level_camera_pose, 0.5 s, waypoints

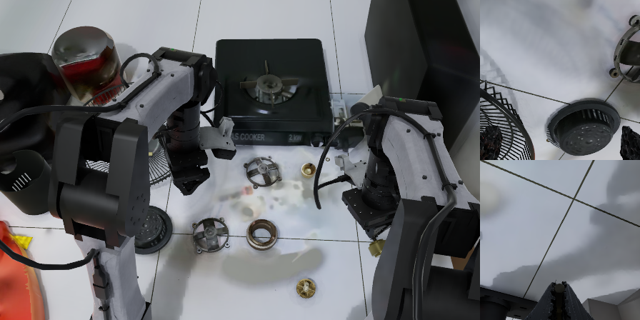R 230 673 301, 7 97 -23, 94 1 33, 6. L -112 687 427, -11 98 -15, 35 -10 -93, 81. Camera 779, 0 83 56, 100 0 0
R558668325507597477594501533006 L472672357489598485535490407081

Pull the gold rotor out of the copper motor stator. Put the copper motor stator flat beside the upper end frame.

R555669328514597483579499561000 L456668373507600499510498401076
